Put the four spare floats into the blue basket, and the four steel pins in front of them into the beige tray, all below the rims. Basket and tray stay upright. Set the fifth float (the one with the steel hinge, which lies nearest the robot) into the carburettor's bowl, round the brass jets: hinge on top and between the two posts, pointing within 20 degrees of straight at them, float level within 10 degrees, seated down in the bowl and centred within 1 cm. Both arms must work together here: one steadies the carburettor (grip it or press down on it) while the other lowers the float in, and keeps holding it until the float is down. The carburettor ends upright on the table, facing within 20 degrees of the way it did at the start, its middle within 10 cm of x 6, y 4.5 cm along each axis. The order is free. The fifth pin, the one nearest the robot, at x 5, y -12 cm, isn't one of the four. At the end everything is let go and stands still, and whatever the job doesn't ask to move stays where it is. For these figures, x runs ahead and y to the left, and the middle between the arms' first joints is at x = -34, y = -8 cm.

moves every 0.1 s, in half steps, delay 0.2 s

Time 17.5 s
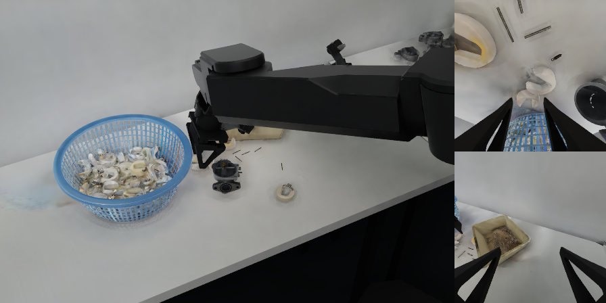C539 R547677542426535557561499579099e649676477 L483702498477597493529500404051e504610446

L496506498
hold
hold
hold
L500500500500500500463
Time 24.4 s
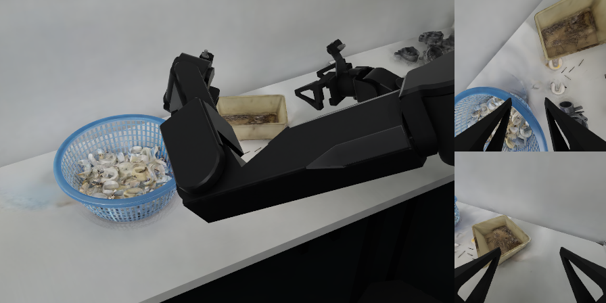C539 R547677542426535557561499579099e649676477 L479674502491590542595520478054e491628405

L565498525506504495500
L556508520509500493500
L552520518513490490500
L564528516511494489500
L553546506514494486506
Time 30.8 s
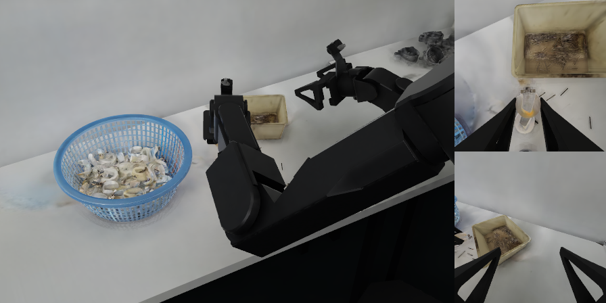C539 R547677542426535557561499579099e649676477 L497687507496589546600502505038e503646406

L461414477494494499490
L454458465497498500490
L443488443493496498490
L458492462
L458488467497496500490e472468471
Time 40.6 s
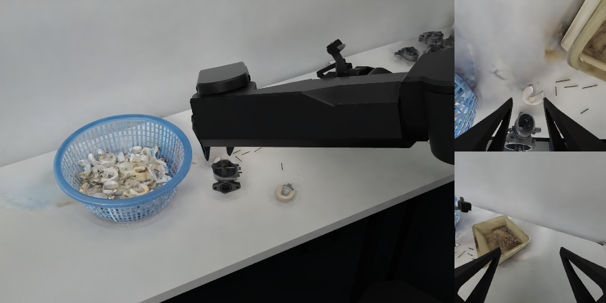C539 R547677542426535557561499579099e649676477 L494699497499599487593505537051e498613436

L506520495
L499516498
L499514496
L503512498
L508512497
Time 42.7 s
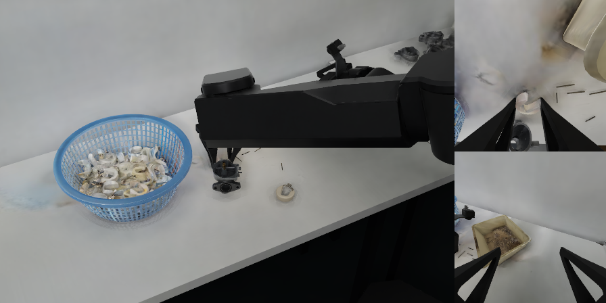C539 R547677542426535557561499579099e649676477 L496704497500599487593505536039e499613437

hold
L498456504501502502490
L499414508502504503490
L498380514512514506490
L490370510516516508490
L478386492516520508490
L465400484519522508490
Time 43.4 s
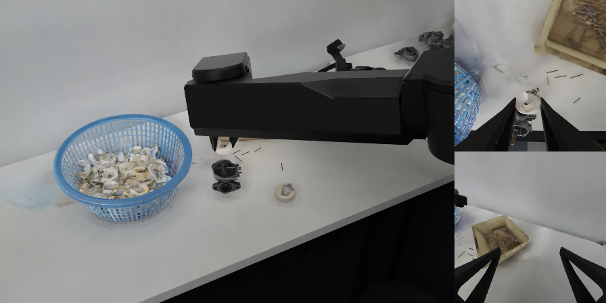C539 R547677542426535557561499579099e649676477 L496686498496599490595506531039e494605433

L443434473515516506490
L430464469509510505490
L429484472507504505490
L425488470507502505490
L417490466505502506490
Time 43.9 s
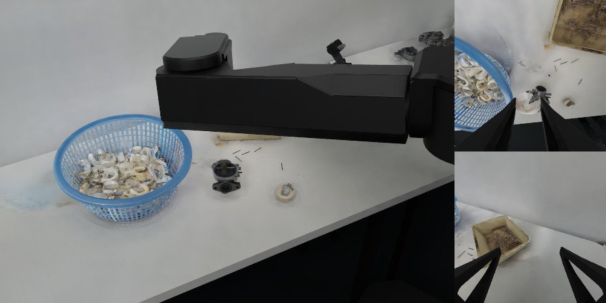C539 R547677542426535557561499579099e649676477 L485674493492600501598507518039e486594421

L412490465505502506490
L411488468505500506490
L412490465505500506490
L412490465505500506490
L411490461505500506490
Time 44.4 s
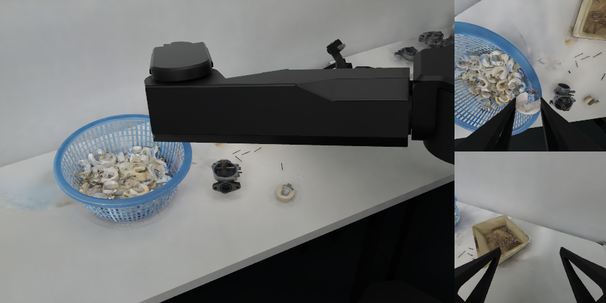C539 R547677542426535557561499579099e649676477 L467674486491599507599508512039e483593413

L409490462506500508490
L411490461505500506490
L422514465505500506490
L428532470505500509490
L445544469502500506490
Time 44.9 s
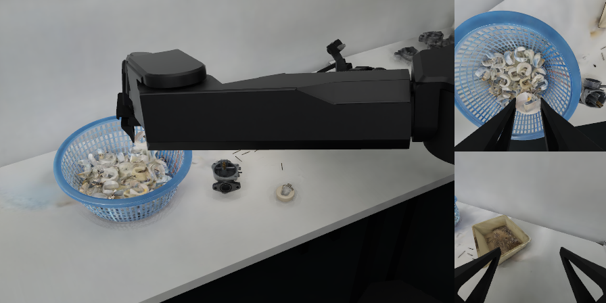C539 R547677542426535557561499579099e649676477 L452674481488598514599511508039e482593409

L470536475
L489530489498500501490
L498528504
L500532503
L503534500500502500490e505528506
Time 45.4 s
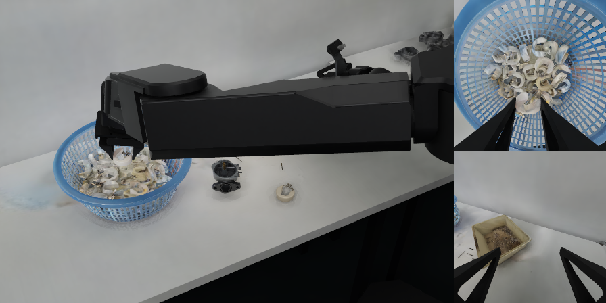C539 R547677542426535557561499579099e649676477 L444682477486598516599513508039e483597409

L500524500e504522502
L501516504
L502510509501502502490
L503510510
L503514508
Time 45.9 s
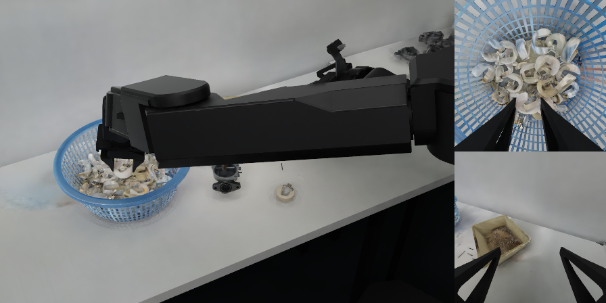C539 R547677542426535557561499579099e649676477 L444688476485598515599514507039e484601411

L502514503
L500508503
hold
L502498506
L504498505
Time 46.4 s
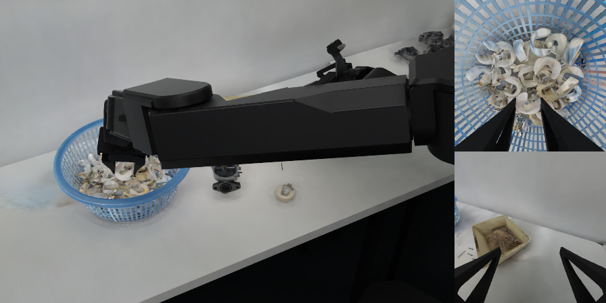C539 R547677542426535557561499579099e649676477 L444691476486598515599514507039e484603412

L504500505
L501498504
L501498504
L502498503
hold
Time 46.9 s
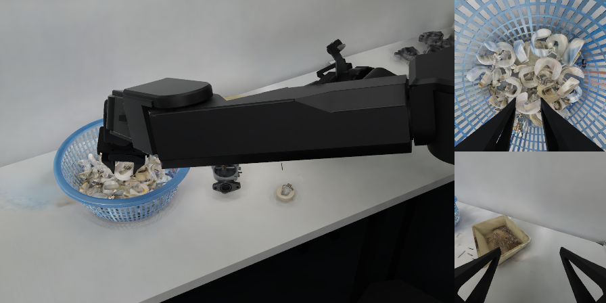C539 R547677542426535557561499579099e649676477 L444691477485598516599514507039e484603412

hold
hold
L499500498501502502514
L499500498501502502514
L500500497502500499512
hold
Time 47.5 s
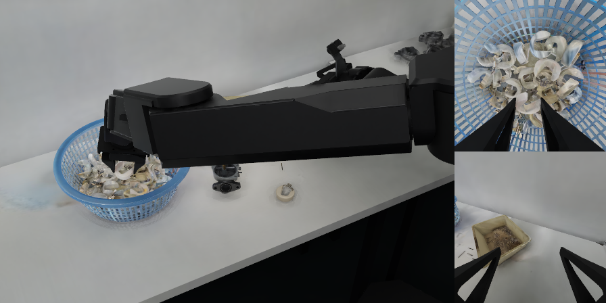C539 R547677542426535557561499579099e649676477 L445691477485598516599514505050e484603413

hold
L498500497
L498500497
L498454497503506498500
L498410497508512494500
L509386511516516495500
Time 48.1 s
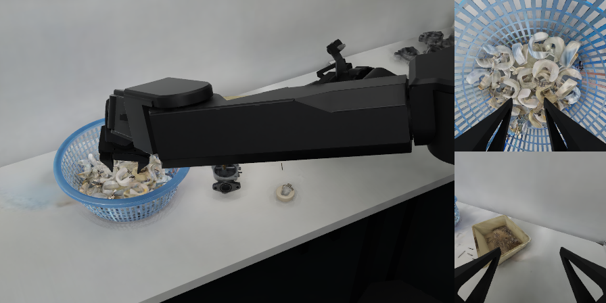C539 R547677542426535557561499579099e649676477 L446690476487598516599512503051e484600411

L527388527519518495500
L567444537514520492496
L581486541512516493500e498514481
L584506536509514493500e500526487
L579512529509514493500
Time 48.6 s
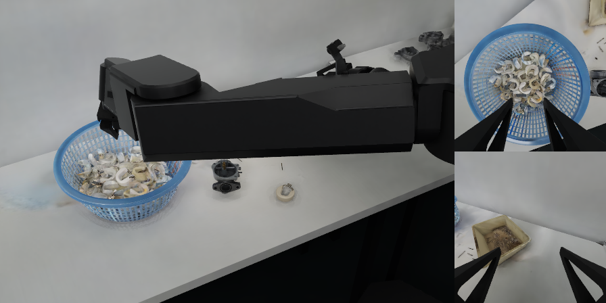C539 R547677542426535557561499579099e649676477 L453670482494596529599508491047e481593402

L573510529508512494500
L572508530506512495500
L577510533508514494493
L578510538509514495493
L582512540509514495500
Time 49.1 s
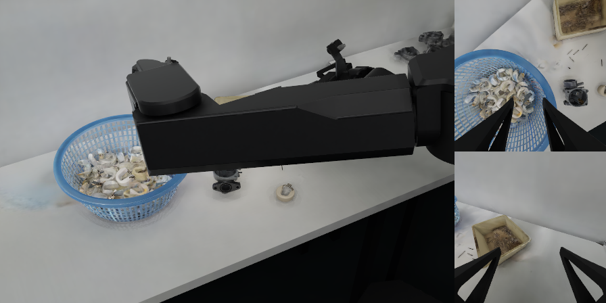C539 R547677542426535557561499579099e649676477 L471673488502593536598505482042e481598402

L590510544508516494500e508536517
L590508544508516494500e510538520
L589508545509514493500
L585508543509514495493
L583506541509514495493
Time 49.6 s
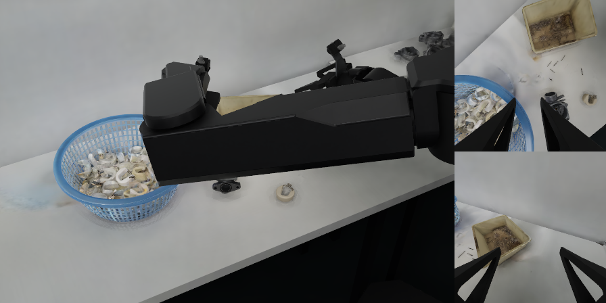C539 R547677542426535557561499579099e649676477 L487675495509591541597502474040e482603404

L586508539508516494500
L585512540509516493500
L583514541511514494500e518540529
L581516535508514494500e519542528
L572536530510516490492
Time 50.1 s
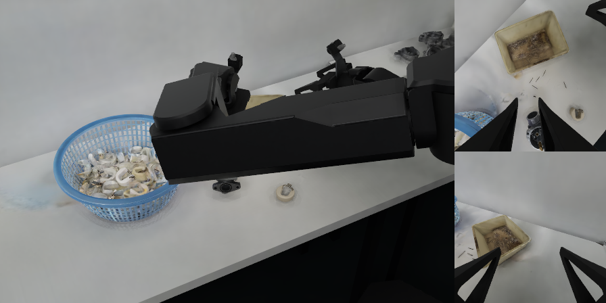C539 R547677542426535557561499579099e649676477 L505678504517587546593501464033e485610410

L551552526514520492492
L529564518509514493495
L508548507
L502540503502504499500
L506534508506508498500
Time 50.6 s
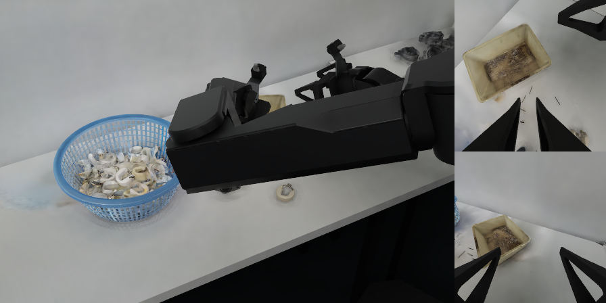C539 R547677542426535557561499579099e649676477 L514687508527582551589500454025e489617414

L505544503502506496500
L507542502500506497500
L504532505502504499500
L505524506502504499500
L507522505
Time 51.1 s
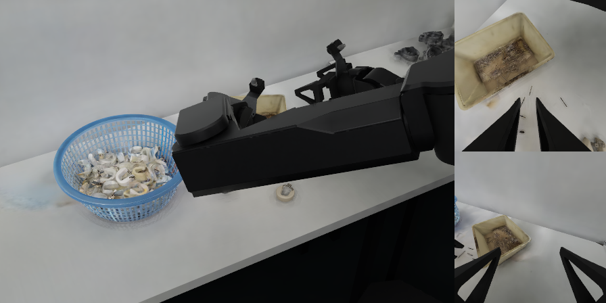C539 R547677542426535557561499579099e649676477 L513694509532578554585500448025e490620416

L508522504502504499500
L508522504e511520507
L508524504500502500500
L509514508
L507502509
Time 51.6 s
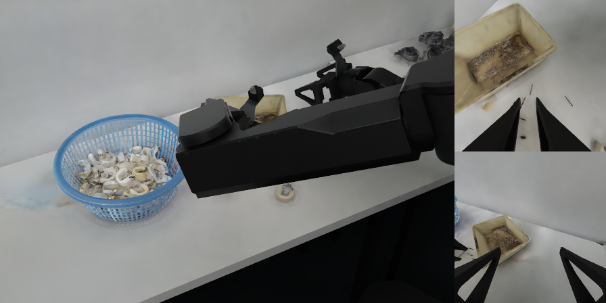C539 R547677542426535557561499579099e649676477 L514699508534578553584500446025e491621417

L506498511
L507498509
L507498509
L507498509
L506500508
L502500503
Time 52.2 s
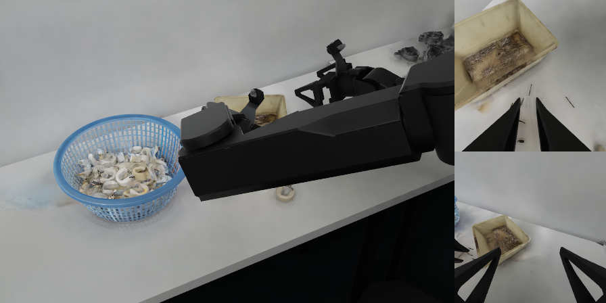C539 R547677542426535557561499579099e649676477 L514699509534577553584500446025e492623417

hold
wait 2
L505510506500500500495
L510518510500502500495
L514520512
L511514507
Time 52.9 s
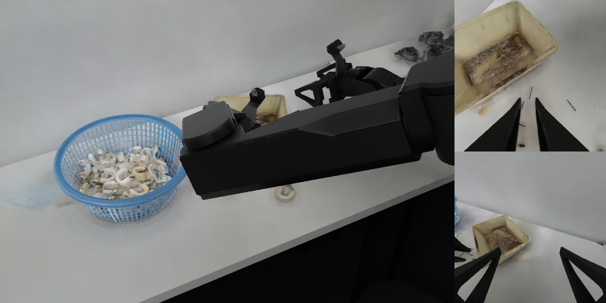C539 R547677542426535557561499579099e649676477 L515700511534577554584501445020e493623419

L505514503
L504516502
L511516504
L511514504
L508514504
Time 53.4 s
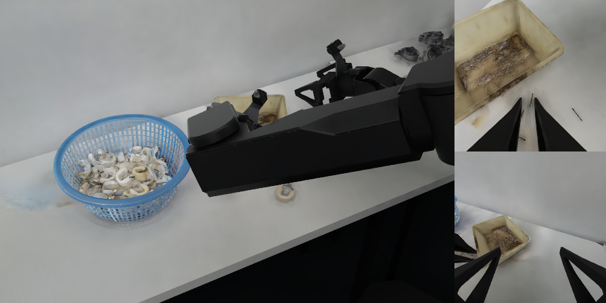C539 R547677542426535557561499579099e649676477 L517703512535577554584501445020e495625422

L503510500
L503508498
L505506496
L505506496
L506506498
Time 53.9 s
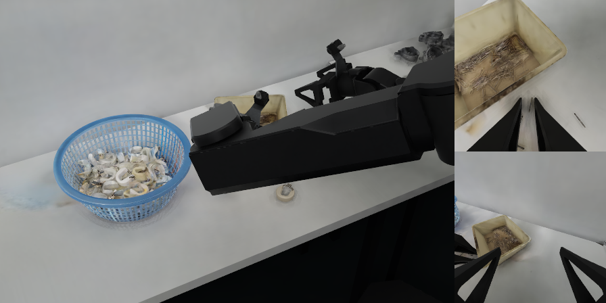C539 R547677542426535557561499579099e649676477 L517704513535577554584501445020e496625423

L505506496
L505506496
L505506496
L505506496499500498479
L505506496499500498479
L503506498497500500492
L505506496
L502506496
L502506496
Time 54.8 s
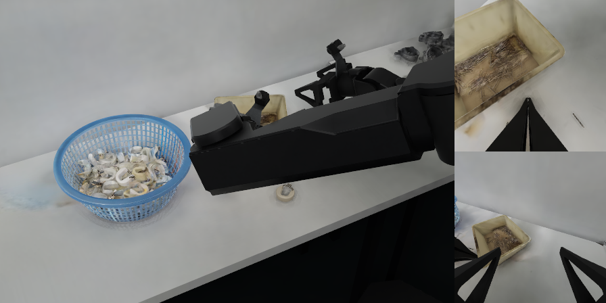C539 R547677542426535557561499579099e649676477 L518703513535576554583500445001e495625422

L502506496
L502506496
L502506496
L502506496
L502506496
L502506496
L502506496
L502506496
L493470485496494501500
L486434473494488502500
L484406480495480504500
L484396502495472504500
L509404544497474502500
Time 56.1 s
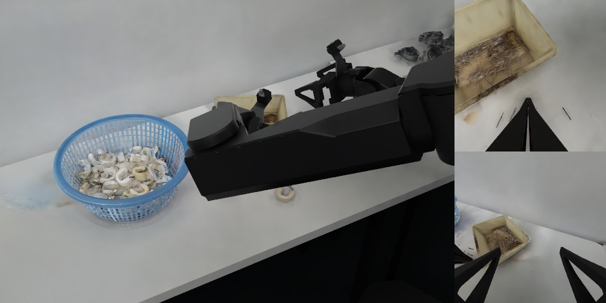C539 R547677542426535557561499579099e649676477 L514697508525583549591497458000e494624420

L519426566495474504500
L520454581495478504500e528506562
L518466588497480502500e537508573
L502480580497478502500
L495502568494478502500
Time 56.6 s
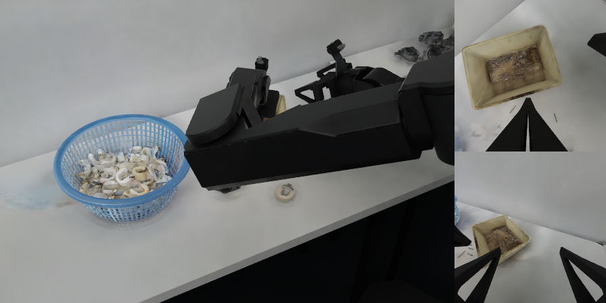C539 R547677542426535557561499579099e649676477 L518686522512587547597499478000e496623425

L489506567492476503500
L492506557494480502500
L494510541500490503500
L483518521502494503500
L479524509
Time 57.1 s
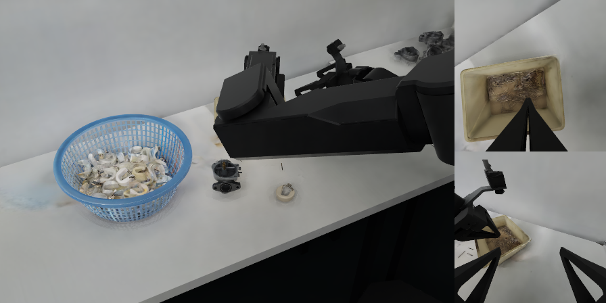C539 R547677542426535557561499579099e649676477 L520690535504590543600499492000e505624440

L488522507
L499518508
L502512509
L498510507
L495510507
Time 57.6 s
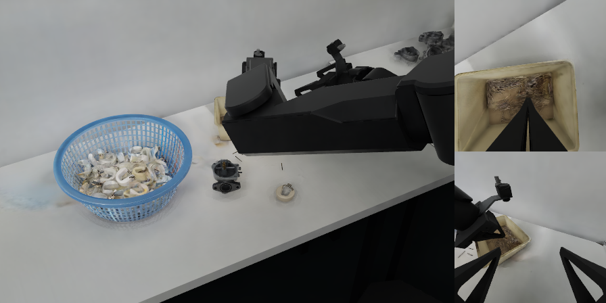C539 R547677542426535557561499579099e649676477 L518695536502590543600500495000e509625443

L497510505
L498508507
L498502507
L497498505
L498494504
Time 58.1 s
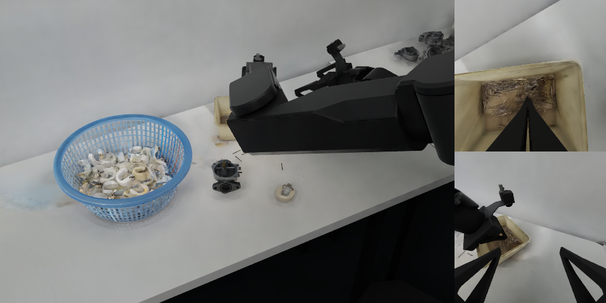C539 R547677542426535557561499579099e649676477 L517698537502590543600500495000e510625444

L498494504
L498494504
L498494504
L500494503
L500494503
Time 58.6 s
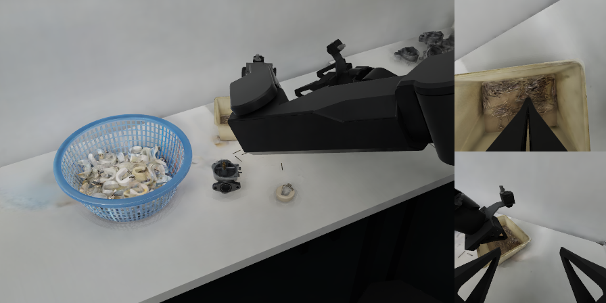C539 R547677542426535557561499579099e649676477 L517698537502590543600501495000e511626445

L498496501
L498496501
L498498501500500500514
L500500500500500500514
L500500500500500500512
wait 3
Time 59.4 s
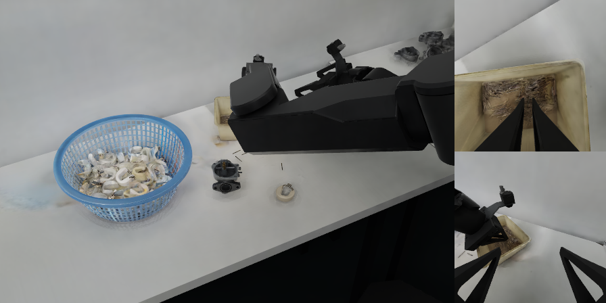C539 R547677542426535557561499579099e649676477 L518698537502590543600500495012e509625443

hold
L500470500504500499500
L499440498512500499500
L496416501517500499500
L485438497512498499500
R488502491500494490494 L489454476514502499509
R477504480500488480494 L489460450520500500509
R467496478501484482500 L479460435522498498505
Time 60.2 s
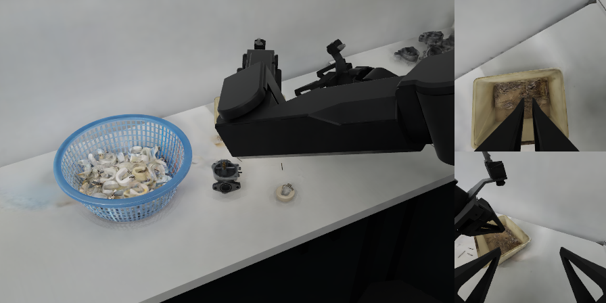C539 R547680540427541555560497580095e648676478 L517684536502584554600501494018e502625434

R464486483503484485492 L483484427520500497511
R466490483504486482492 L494494428520502497511e473538401
R467492480502486480500 L491502421518502496507e480540396
R475490487501490489500 L491504443510500497500
R477490490503490490493 L485500446512498499510
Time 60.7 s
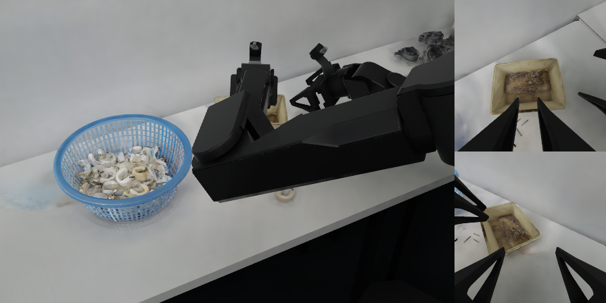C539 R541681535430553547549489586085e644676483 L513680521502574567600501496030e495629416

R478500484502488483493 L487492441517500499510
R468496482502484480500 L481500418516500498506
R474494490503490488500 L479512435509498498500
R477500493503490488493 L484504441510498500511
R478510484500488480493 L490492442517500499511
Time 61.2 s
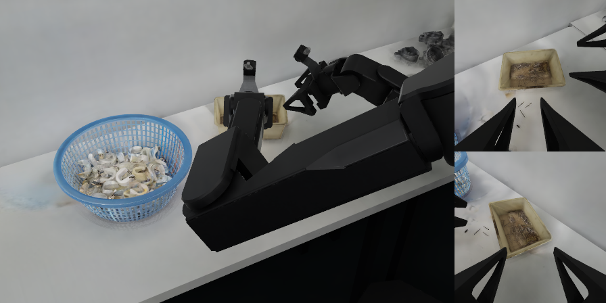C539 R535679531433562540539483591077e638675489 L509680506502565576600501497042e492633395

R469506483500486480500 L483500420516498498507
R475500491500490487500 L477510435507496499500e508510425
R477504487499490486492 L483504442510498500511e510508431
R475510481500488480492 L488492443519500498510
R466504479500486480500 L479504418514498499506
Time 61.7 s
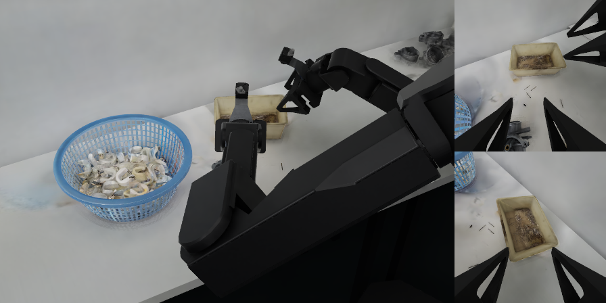C539 R531681528440572535529479593068e632674494 L506679495502554584600501497054e493634379

R475502487500490487500 L472510435507496499500
R474504483499490488493 L480504442510498500511
R473510475498486481493 L486494440517498499511
R462504474497484480500 L476508415513496500506
R469500483499490488500 L477514435
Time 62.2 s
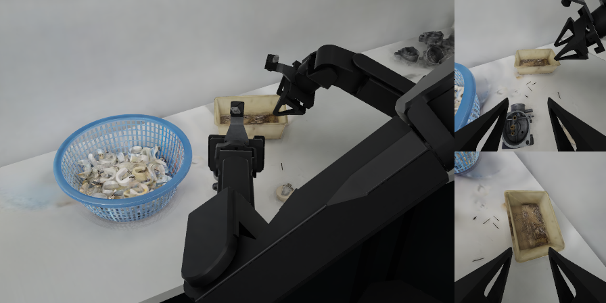C539 R526682523450582528514475596056e624672499 L503678479503539592600500497069e495632364

R471504482499490486493 L481516446510498500510
R472512474497486477493 L485514446524500499510e523504454
R462502474497486480500 L475540426516496498506e526504449
R461500477498486481493 L466572448509490498500
R469508476498486478493 L475576487513494500500
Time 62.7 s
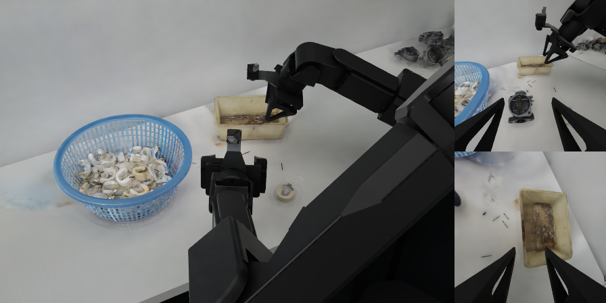C539 R520682519461589523500476597048e613667505 L501682465503523597600500496078e499633355

R467508475498486478500 L489584509516496498500
R474504480497490487500e473446582 L498568507508496497500
R483508508514484476492 L498546494496496498500
R474516490502484468492 L494516492
R470516501516474462489 L496506495
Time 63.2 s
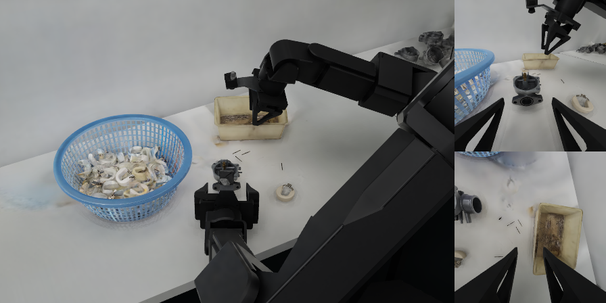C539 R513684510475596512485483598037e600654517 L499693466502513599600500498078e502639357

R472518499508480465494 L496504495
R488536497502482463491 L495504494
R493540501503480462494 L496504495
R496536511504484466492e434438493 L496504495
R495526517505488473495 L496504495
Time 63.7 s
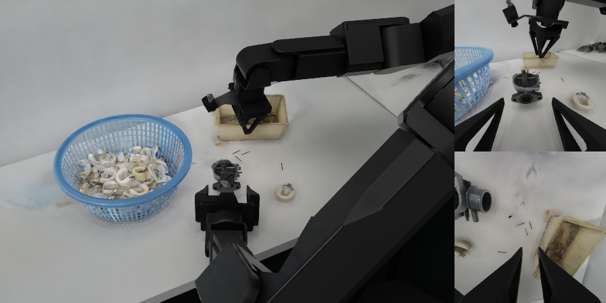C539 R509690507502599511461490592021e585634528 L499693466502513599600500498078e502639357

R498524514506490478500 L498504497
R499518506503496488500 L498504497
R496512508503496490494e468462495
R499510508501494489494e464456493
R496508521509492485500
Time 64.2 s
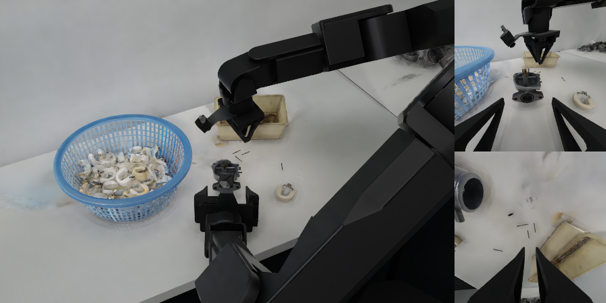C539 R510695508515598511453497588014e575626525 L498693466501514599600500499078e502639357

R496512508502494486500
R498516504502494486500
R498510507503498490500e468468482
R497502510e477468493
R494492522510498500500
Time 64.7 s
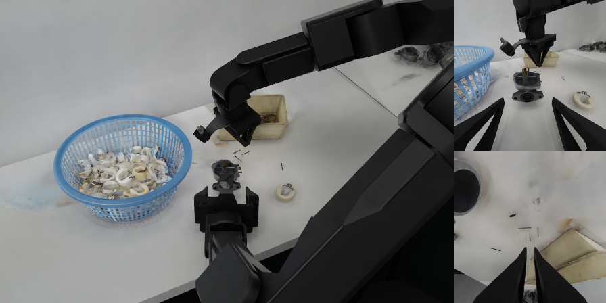C539 R510698506524597510448504585012e569621522 L498693466501514599600500499078e502639357

R496496511
R501500507
R501500507
R499498506
R499498506
